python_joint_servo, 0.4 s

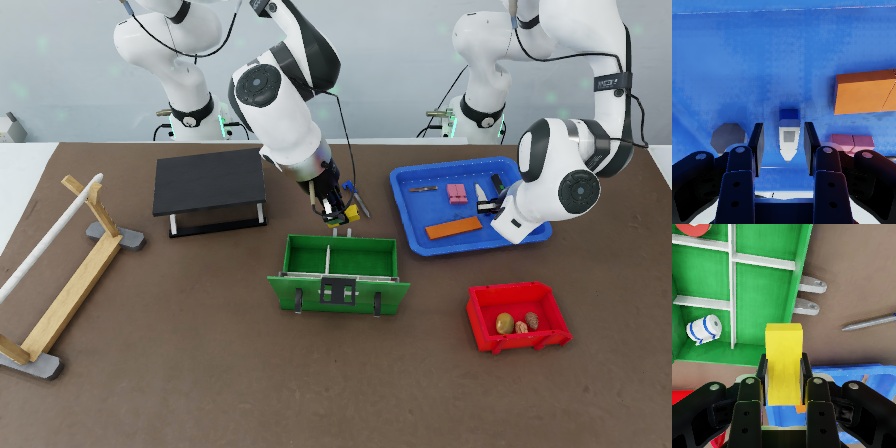R joints 21 11 12 -111 21 129 107, 490 -1 150, -5 35 -94, -100 -10 2, 26. L joints -13 10 2 -127 -6 104 -8, 377 359 29, -57 -5 -82, 10 -99 -1, 34. Camera 1034 -25 847, -60 1 -80, 1 100 1
right.servo_j([0.369, 0.192, 0.213, -1.933, 0.375, 2.246, 1.866])
right.gripper.move(0.026)
left.servo_j([-0.223, 0.180, 0.041, -2.218, -0.110, 1.814, -0.145])
left.gripper.move(0.034)

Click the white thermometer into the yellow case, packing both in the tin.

right.gripper.move(0.000)
left.servo_j([-0.226, 0.178, 0.037, -2.236, -0.117, 1.847, -0.141])
